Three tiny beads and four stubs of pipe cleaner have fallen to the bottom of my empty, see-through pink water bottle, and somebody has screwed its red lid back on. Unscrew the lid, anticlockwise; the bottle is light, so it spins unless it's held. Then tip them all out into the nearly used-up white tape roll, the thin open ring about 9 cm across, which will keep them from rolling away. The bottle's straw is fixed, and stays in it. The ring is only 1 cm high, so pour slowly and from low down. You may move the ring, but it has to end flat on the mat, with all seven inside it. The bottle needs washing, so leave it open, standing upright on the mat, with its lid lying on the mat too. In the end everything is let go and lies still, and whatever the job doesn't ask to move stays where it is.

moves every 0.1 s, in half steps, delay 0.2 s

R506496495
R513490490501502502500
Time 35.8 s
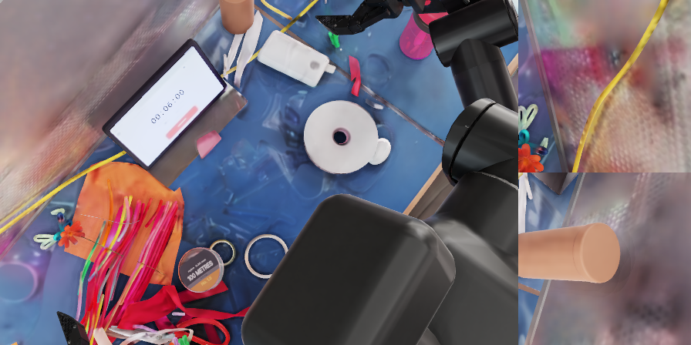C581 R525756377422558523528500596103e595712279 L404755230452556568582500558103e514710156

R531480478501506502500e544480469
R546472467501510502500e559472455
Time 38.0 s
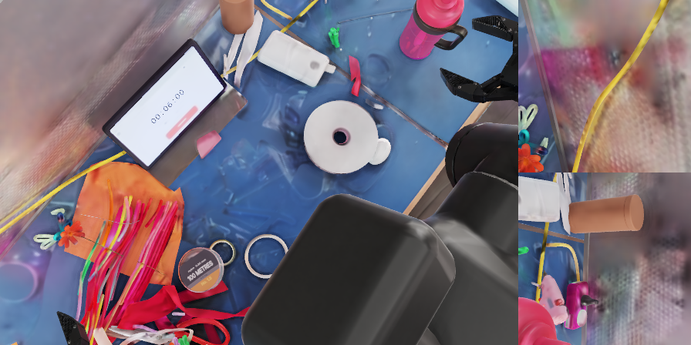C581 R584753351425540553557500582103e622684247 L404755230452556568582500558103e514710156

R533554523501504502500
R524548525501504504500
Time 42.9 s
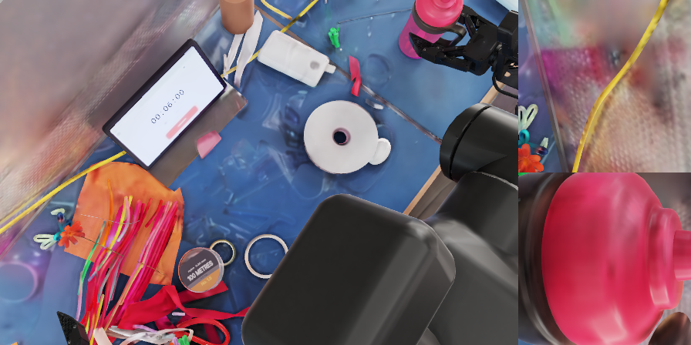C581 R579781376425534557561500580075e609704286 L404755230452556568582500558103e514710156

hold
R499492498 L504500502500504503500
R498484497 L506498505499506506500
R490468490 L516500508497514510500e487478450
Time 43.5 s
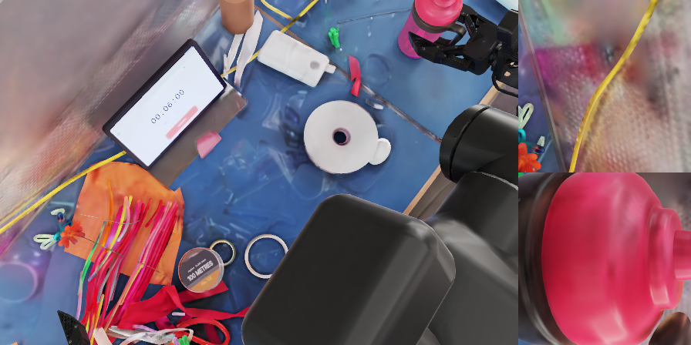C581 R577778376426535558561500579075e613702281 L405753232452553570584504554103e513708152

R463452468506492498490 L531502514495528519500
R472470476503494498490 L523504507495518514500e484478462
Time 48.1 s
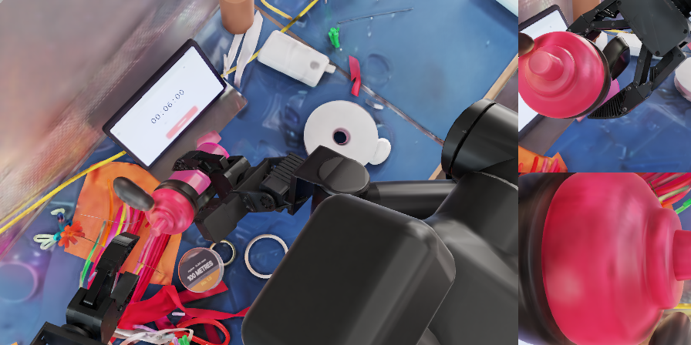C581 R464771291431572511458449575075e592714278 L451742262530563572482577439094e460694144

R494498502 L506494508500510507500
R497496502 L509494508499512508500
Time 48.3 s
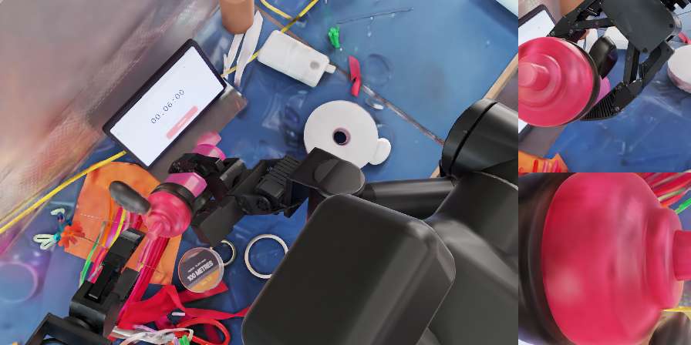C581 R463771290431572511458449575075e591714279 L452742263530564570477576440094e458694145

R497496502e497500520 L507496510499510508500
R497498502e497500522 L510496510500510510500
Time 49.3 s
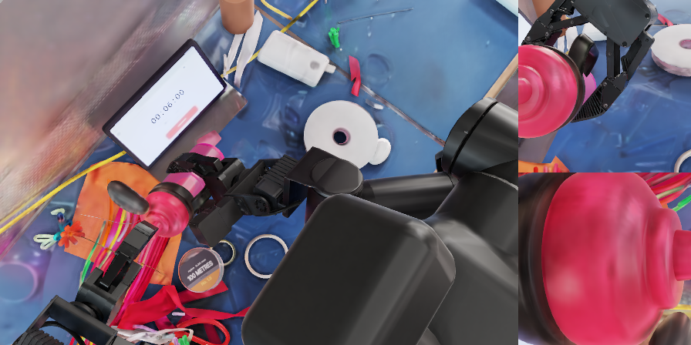C581 R463771290431572511458448574075e590714281 L455741265532568566463573443094e454694149

L502506509
L504514515
L512528529
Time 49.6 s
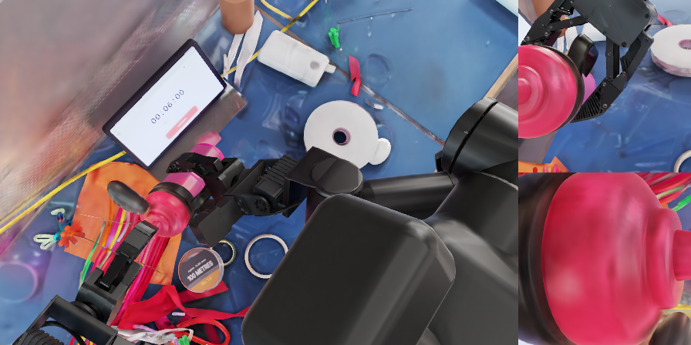C581 R463771290431572511458448574075e590714281 L455741266532568566463573443094e454695150

L515536536
L514526532
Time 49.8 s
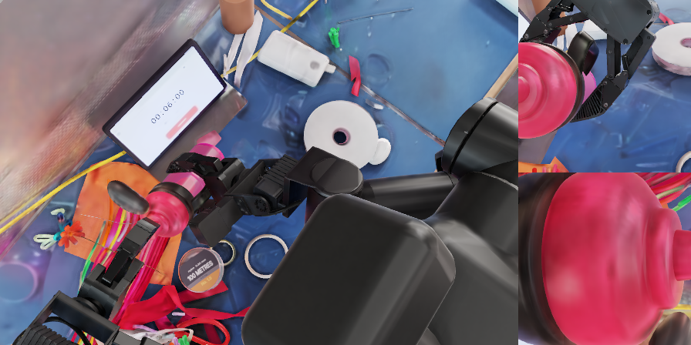C581 R463771290431572511458448574075e590714281 L455744268532569565462573442094e455697152

L511520527
L508520524
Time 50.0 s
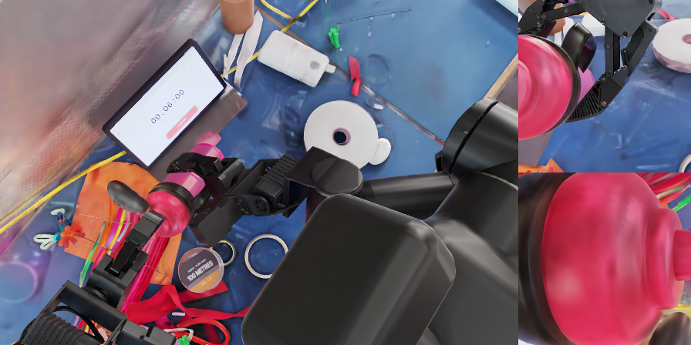C581 R463771290431572511458448574075e590714281 L457747271533568565463573443094e456699155

L510518520
L508514517
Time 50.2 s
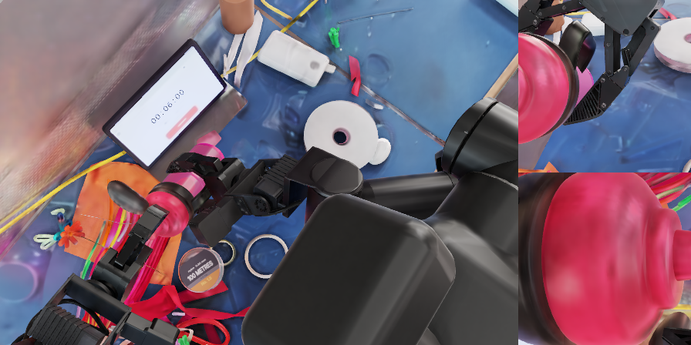C581 R463771290431572511458448574075e590714281 L458750273533568566463573443094e456701157

L507510515
L504508512
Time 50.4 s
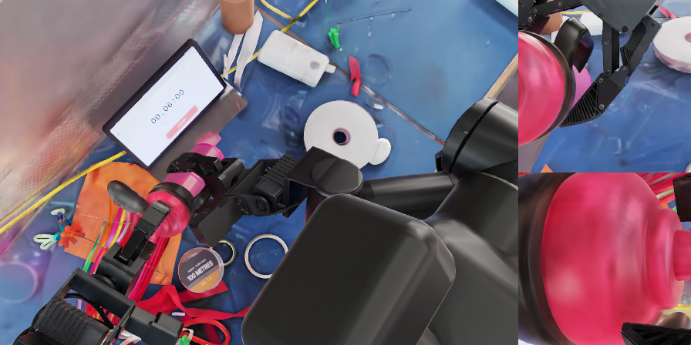C581 R463771290431572511458448574075e590714281 L459751275533568566463573443094e457702159

L504508512
L504510512
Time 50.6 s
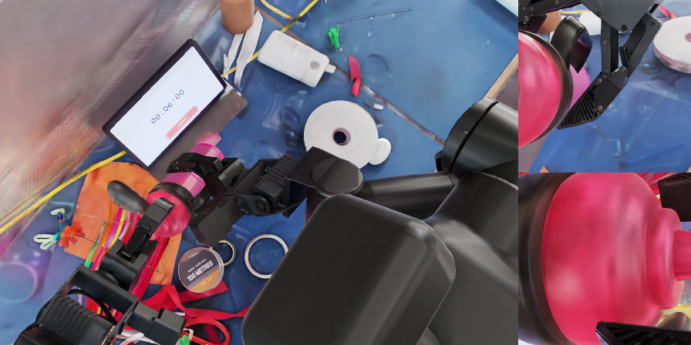C581 R463771290431572511458448574075e590714281 L460752276533568566463573443094e457703160

L504510512
L502508509
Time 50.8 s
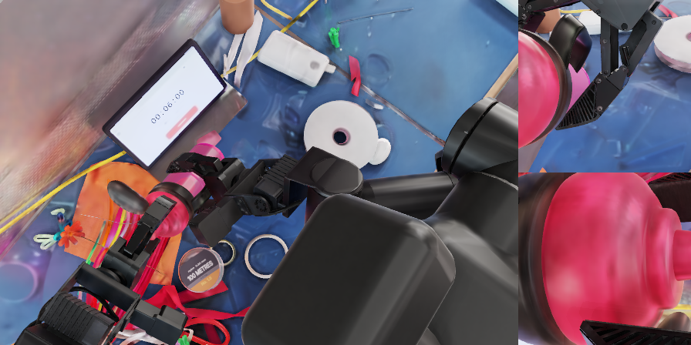C581 R463771290431572511458448574075e590714281 L460753277533568566463573443094e458703161

L499502506501500502467
L500500503501500502467
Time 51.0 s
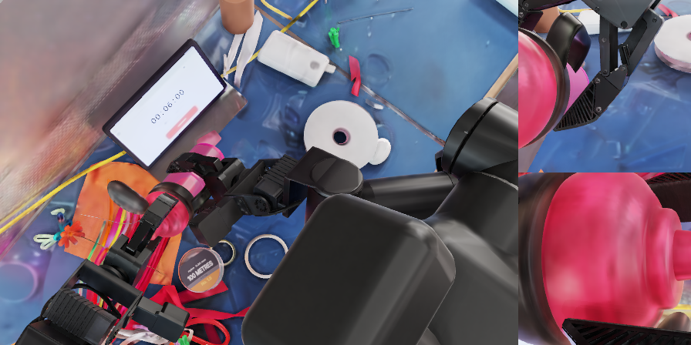C581 R463771290431572511458448574075e590714281 L461754278533568566463573443094e458704161

L501498502500500500473
L500498500500500500483
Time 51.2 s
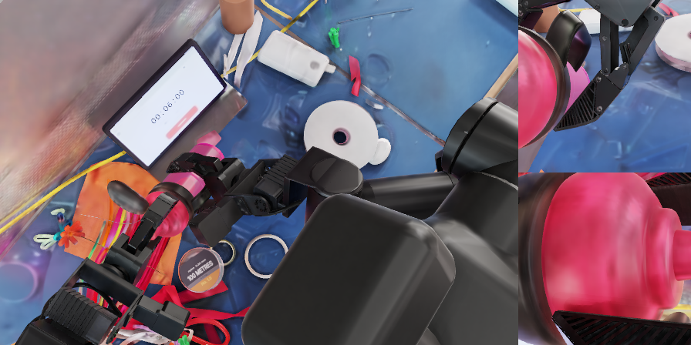C581 R463771290431572511458448574075e590714281 L460754278532568566462573443078e458704162

L500498500500500500483
L500498500500500500483
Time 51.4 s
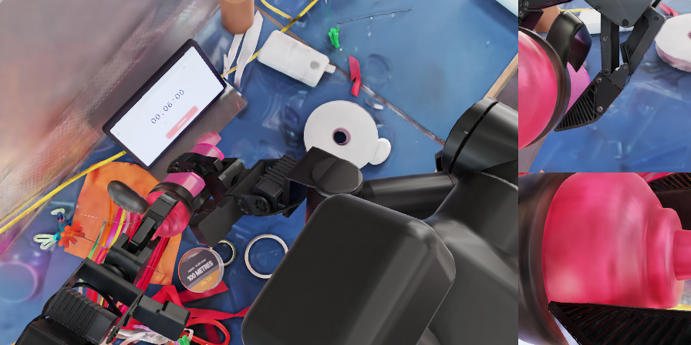C581 R463771290431572511458448574075e590714281 L460754278532568566462573443078e458704162

L500498500
L501500502
L501500502
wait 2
L500500500499498498490
L500500500498492494490
L500500500495490491490
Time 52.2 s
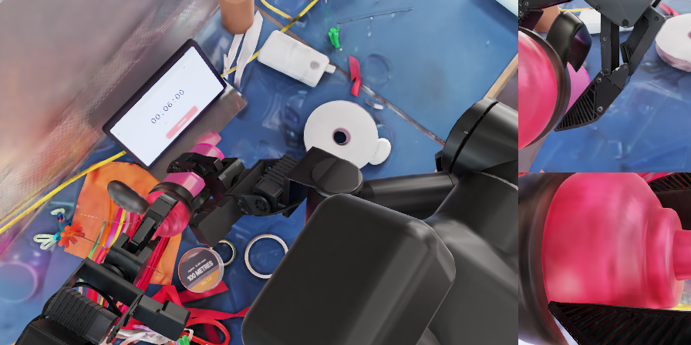C581 R463771290431572511458448574075e590714281 L460754278532568566463573442078e458704162

L502502499493484485490
L500502500490480480490
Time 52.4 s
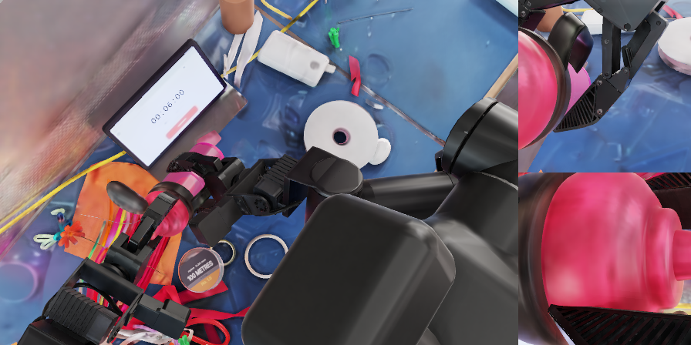C581 R463771290431572511458448574075e590714281 L460754278532568566467573440078e459704161

L502502499489478476490
L502500499489476476490
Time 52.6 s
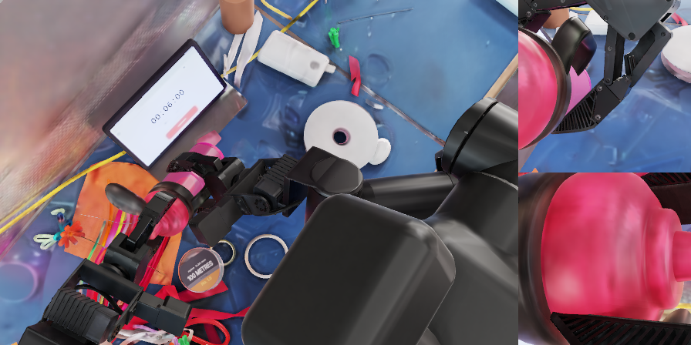C581 R463771291431572511458448574075e590714282 L460754278532568565477573435078e460705161

L500502497489474476490
L500500497489474476490
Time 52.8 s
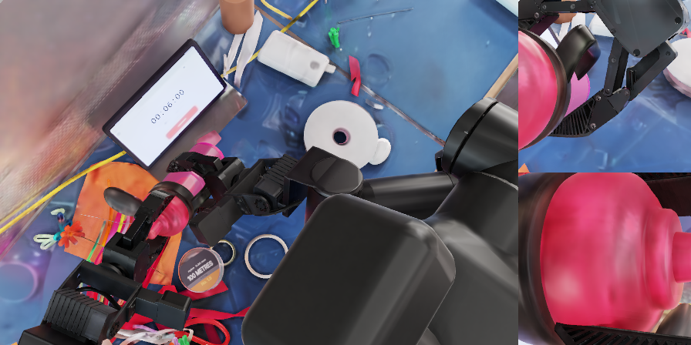C581 R463771291431572511458448574075e590714282 L460754278532568565492571430078e463706160

L500500497488474474490
L500502497488474474490
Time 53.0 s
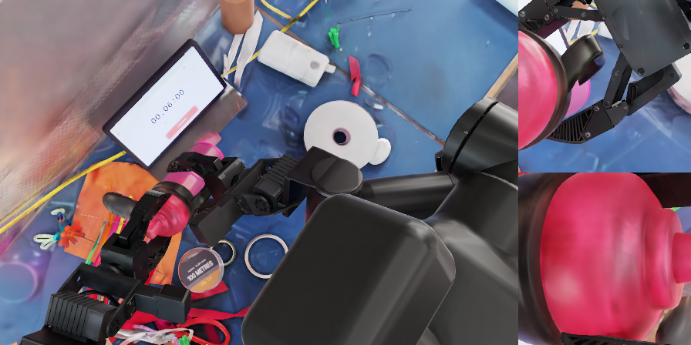C581 R463771291431572511458448574075e590714282 L460754278532568566502569427078e465707159

L499502498489474476490
L499500498489472476490
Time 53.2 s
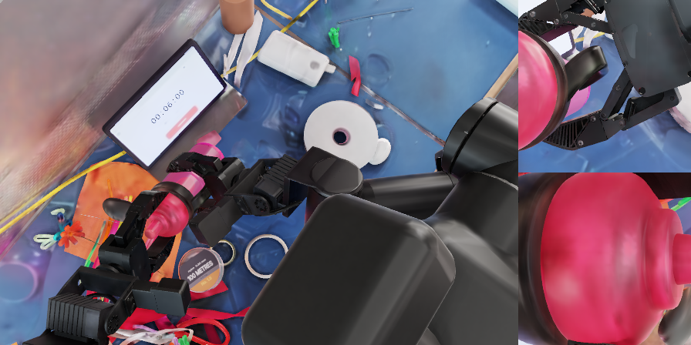C581 R463771290431572511458448574075e590714281 L460754278533568565515565425078e468708159

L500500497488472474490
L500500497488474474490
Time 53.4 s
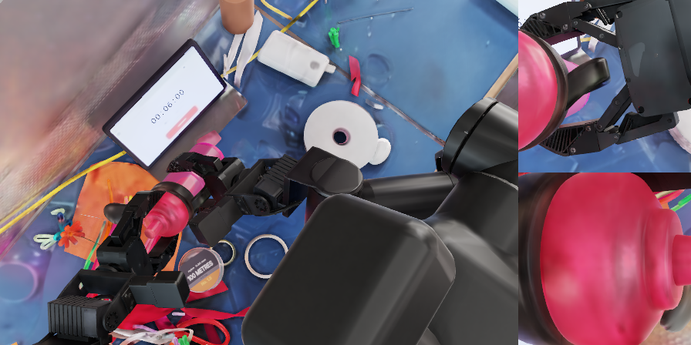C581 R463771291431572511458448574075e590714281 L460754278532568566528559425078e471709159

L500500497489474476490
L499500498489474476490
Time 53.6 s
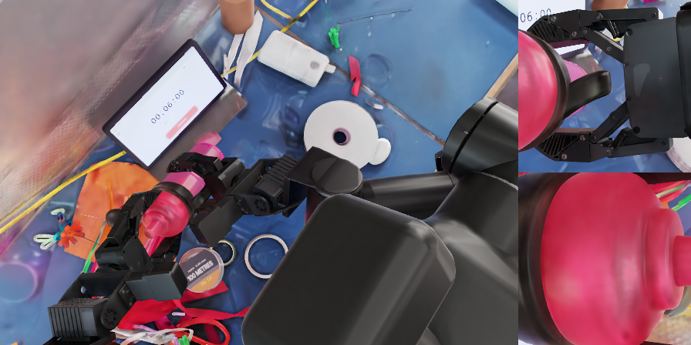C581 R463771290431572511458448574075e590714281 L460754278532568566541552425078e475710159

L500498497488474474490
L499498498488474474490
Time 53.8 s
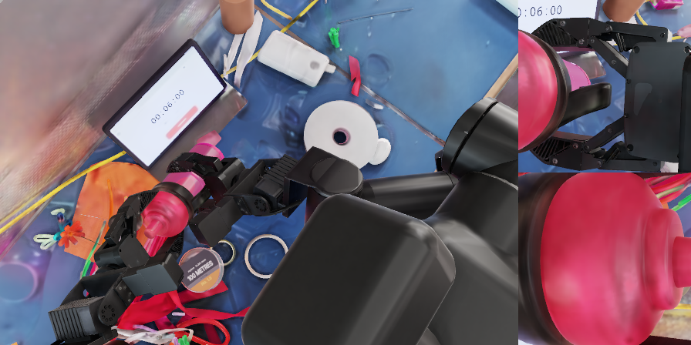C581 R463771290431572511458448574075e590714281 L460754278532568566552545428078e478711159

L499498498489474476490
L499498498489474476490
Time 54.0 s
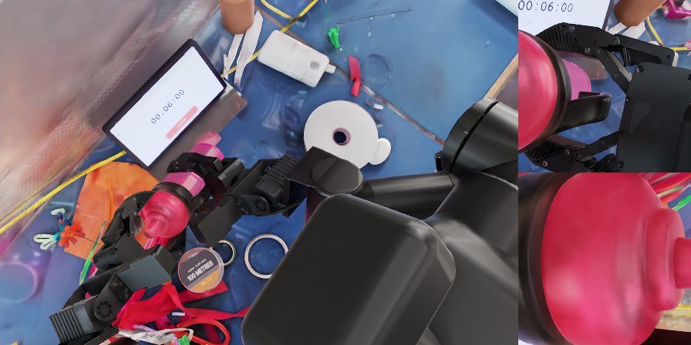C581 R463771290431572511458448574075e590714281 L460754278532568565563536431078e481713161

L499498498489474476490
L499498498489474476490
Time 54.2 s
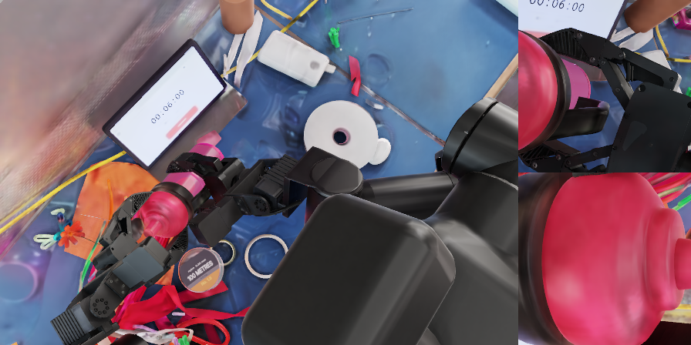C581 R463771290431572511458448574075e590714281 L460754278532568565572527436078e484714162

L498494494490476477490
L495492491490478480490
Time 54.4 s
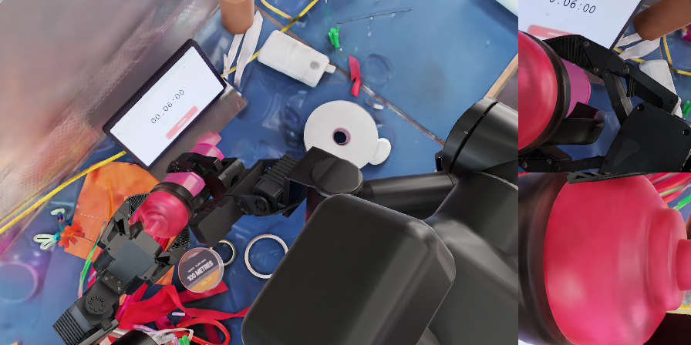C581 R463771290431572511458448574075e590714281 L460754278532568566580517442078e487715164

L492484483492484486490
L490478477495488491490e493496485
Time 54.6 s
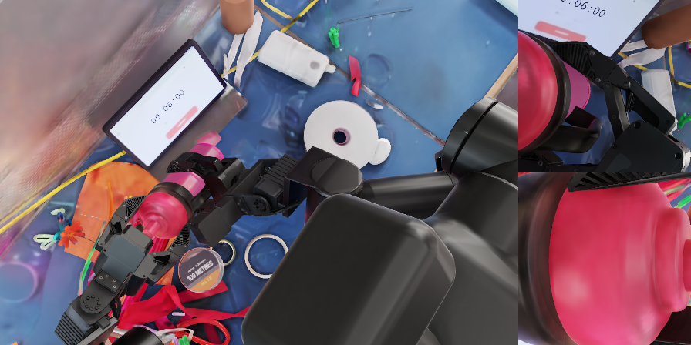C581 R463771290431572511458448574075e590714281 L460753277532568565585509449078e489715165

L488474474498494494490e487492477
L488474471
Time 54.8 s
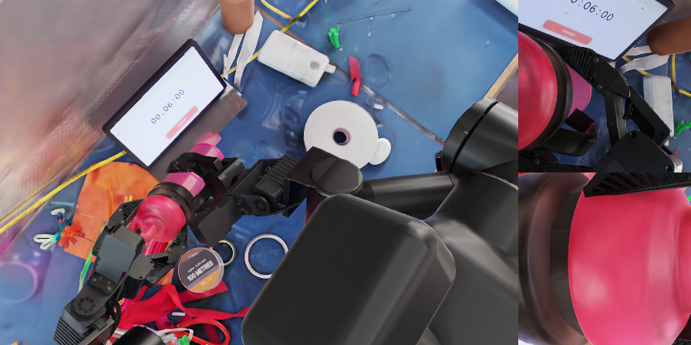C581 R463771290431572511458448574075e590714281 L459751275532568566588505453078e489715165

L489482479
L492492483
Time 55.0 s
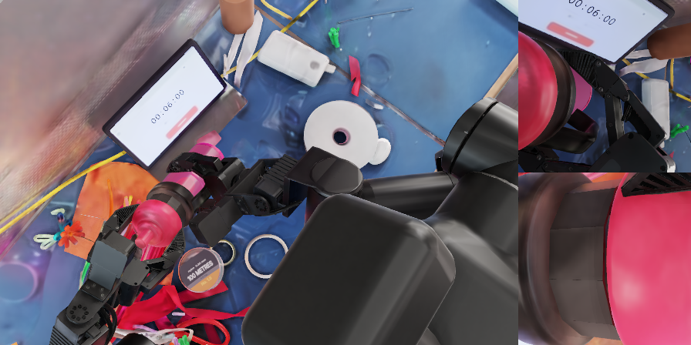C581 R463771290431572511458448574075e590714281 L458748273532568566588504453078e488715163

L497498490
L500500493
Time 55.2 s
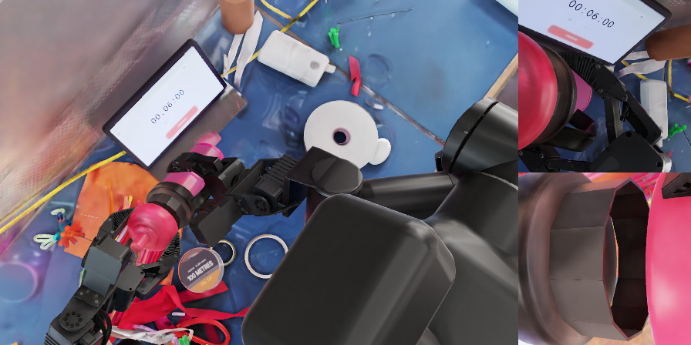C581 R463771290431572511458448574075e590714281 L457747272532568566588504453078e488714162

L501502494
L501504494
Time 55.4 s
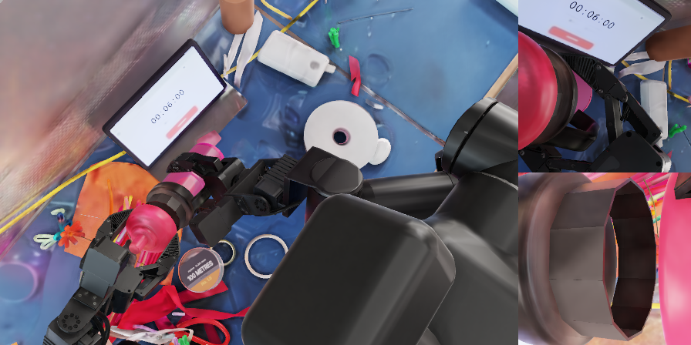C581 R463771290431572511458448574075e590714281 L457746271532568566588504453078e488714162

L501504494
L501504494
L499502496
hold
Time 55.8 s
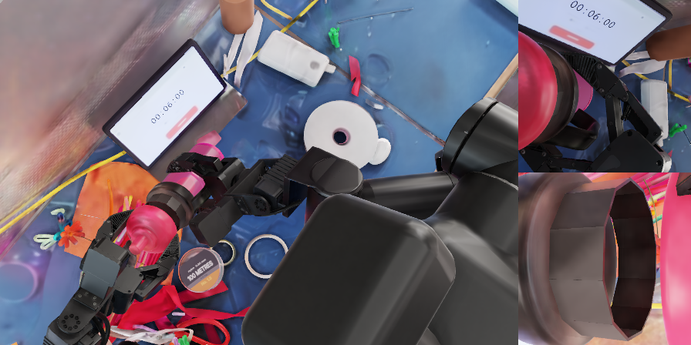C581 R463771290431572511458448574075e590714281 L457746271532568566588504453078e488714162

hold
hold
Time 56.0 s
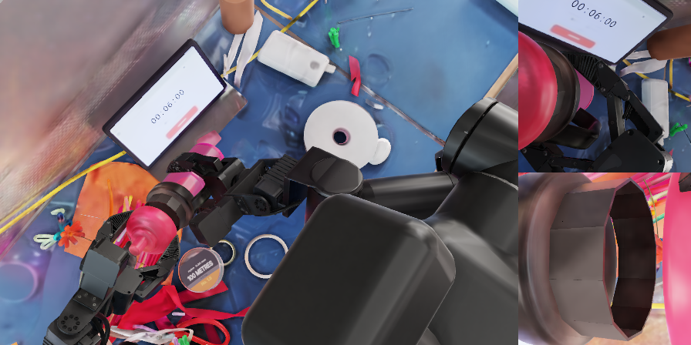C581 R463771290431572511458448574075e590714281 L457746271532568566588504453078e488714162

hold
R500500500500498500490 L500498497498502501490
R500502500 L498496494498506504490
R504504502506492498490 L494490492498512507490
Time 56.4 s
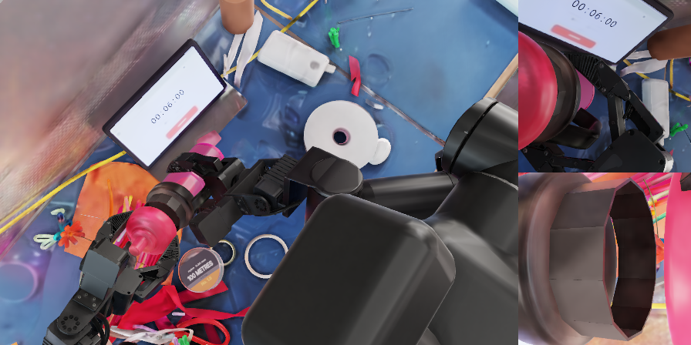C581 R463771290431572511458448574075e590714282 L457747270533569565588504452078e487714161

R508506501509488498490 L491486489496516508490
R513510500514480499490 L489490486494522512490
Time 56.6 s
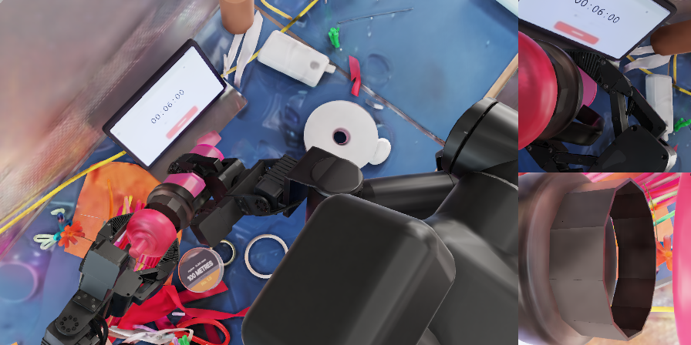C581 R463771290432572510456448573075e591714283 L457746269534570563586505449078e485713161

R516514501519474498490 L491496485493528513490
R518516501522472496490 L493506485491530515490
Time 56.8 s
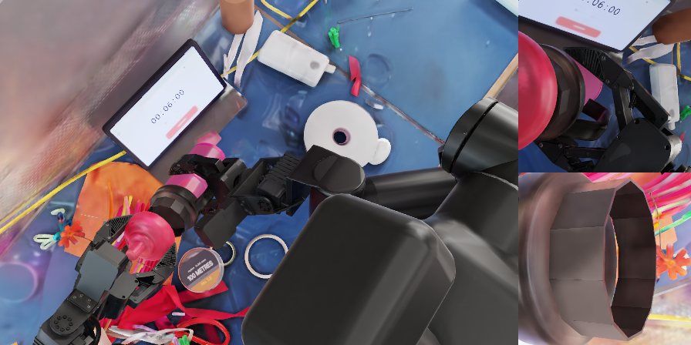C581 R465772290431572509451445567075e592713286 L456745267536572559581506442078e481712160

R517516499522470496490 L493514488492530516490e433474488
R519516498520468497490 L495522486492528516490e433470488
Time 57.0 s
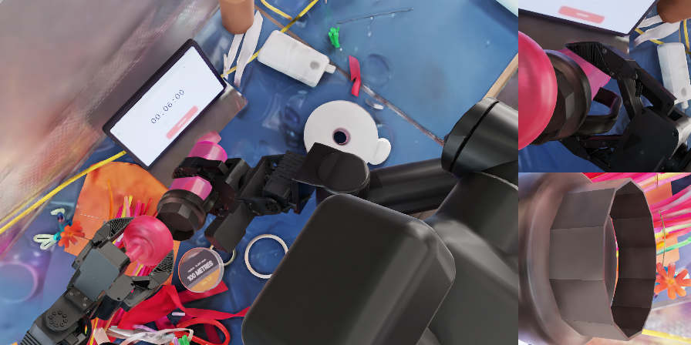C581 R467774290431572508444440557075e594711290 L456746265539576552574508433078e475711160

R520518503522470496490 L492526483489528516490
R520518503522470496490 L497524487489530516490
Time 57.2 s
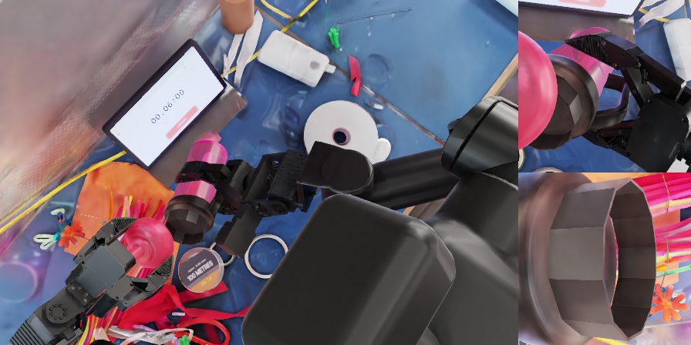C581 R469776289431573505437437546075e595709295 L456748264540579546566510426078e470708159

R519516498519470495490 L494524489491530517490
R520518503522470496490 L494524489491530515490e448474507
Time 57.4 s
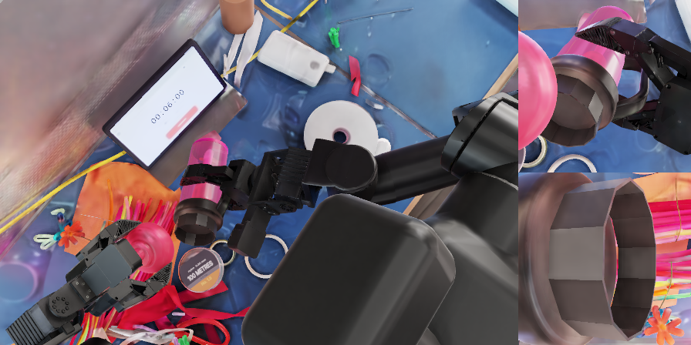C581 R471778289432573503432435534075e596708300 L456751262540583538557510418078e465706159

R520518503522470496490 L495524486491530515490e446472509
R521518501522470496490 L490522487491530517490
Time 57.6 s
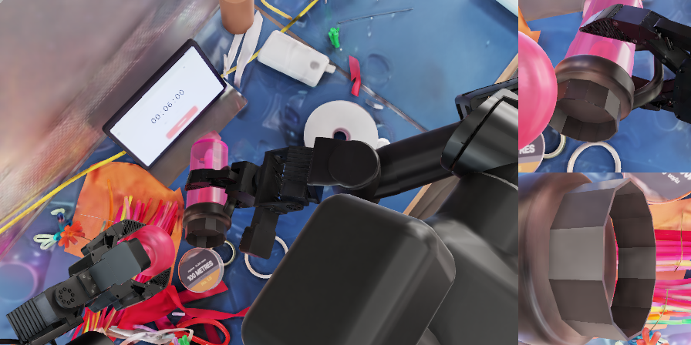C581 R473779289433574502428434521075e596706304 L457754261541586531547510412078e461704160

R520516503522470496490 L493522488491528515490
R520518500521470494490 L495522491493528513490
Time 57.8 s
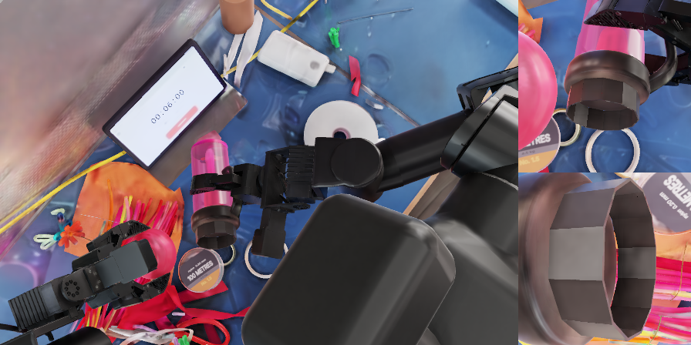C581 R475781288434575500425434508075e597704307 L456756259538589524536509407078e456702161

R520518503522470496490 L494524489491528515490e461478518
R511510504512482499490 L496512495495518509490e463476508
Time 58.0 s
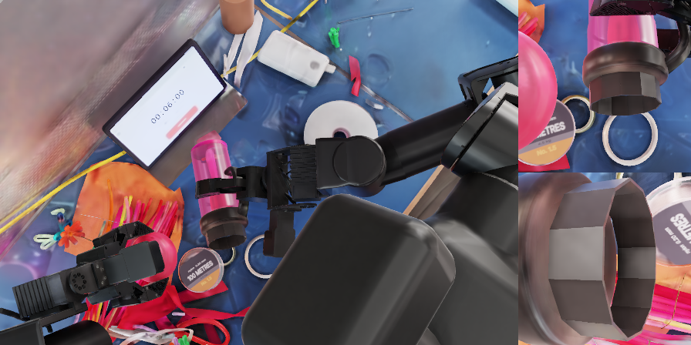C581 R478783288435576499424436495075e596702310 L456759257537591517526507404078e454701163

R510508503509484498490 L492506496496512508490
R510508503513480497490 L495508496498512507490
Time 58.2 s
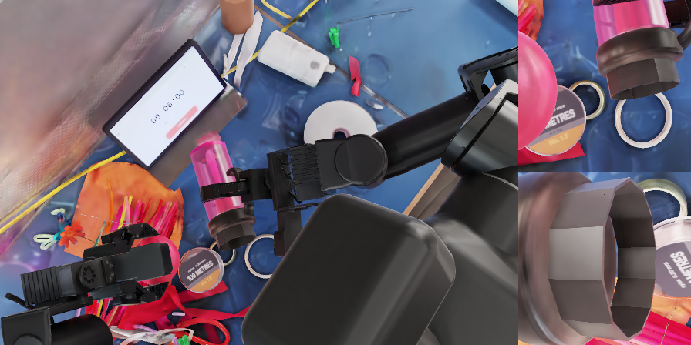C581 R479785288436577498424437486075e596701312 L456760256535593512519506402078e451700164

R511510504513482497490 L498510497498512507490
R505506504509490498490 L497504500498506504490e478484504
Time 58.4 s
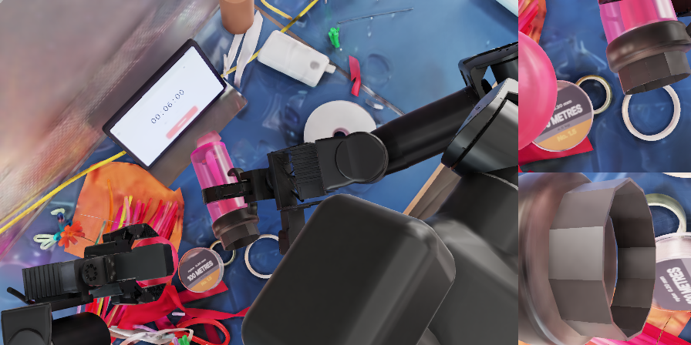C581 R480786287437578496425438477075e596700314 L456761256533594510515505401078e449699165

R505506504507492500490 L498502501500504503490e477480503
R508506501509488498490 L492500499499504506490
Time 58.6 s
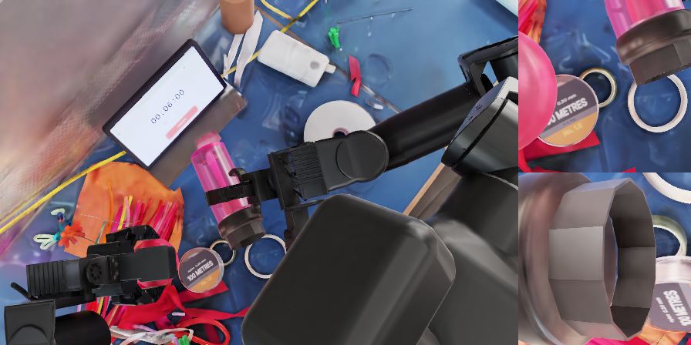C581 R481786288438578496425439472075e596700315 L457762255533594508512504401078e448698165

R510508503510486497490 L496500501500506503490
R505504504507490500490
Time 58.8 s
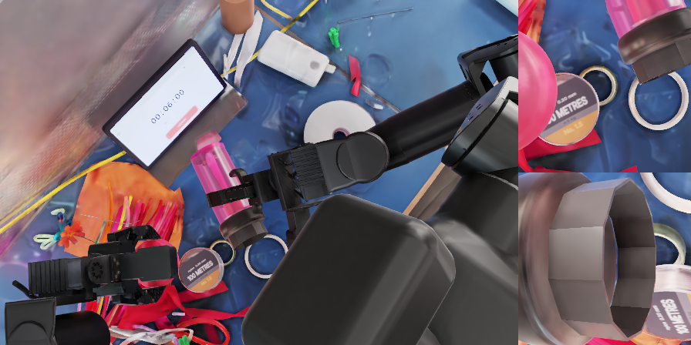C581 R482787287438579496426441468075e595699316 L456763255531595507511504401078e446696165

R504504505504494499490
R504504505504494499490 Le484486502
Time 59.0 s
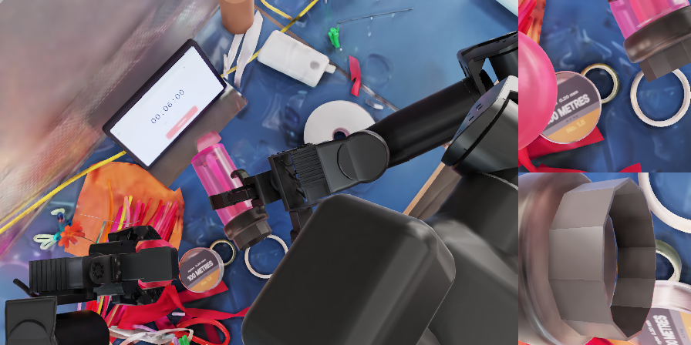C581 R483788287439579496428442463075e595699316 L455763255531595507509504401078e446696165

R501502504 Le484486502
L494498499
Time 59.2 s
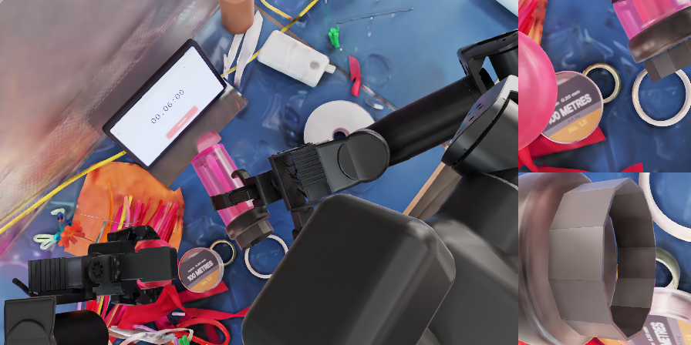C581 R483788287439579496428442461075e595699317 L456763255532595507509504401078e445695165

hold
hold
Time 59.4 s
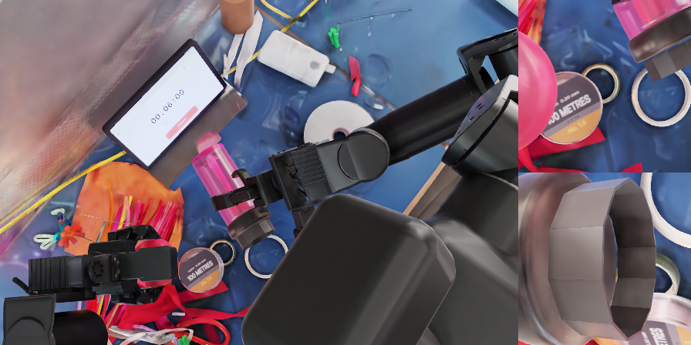C581 R483788287439579496428443461075e595699317 L455762255531595507509504400078e444695165

hold
hold
hold
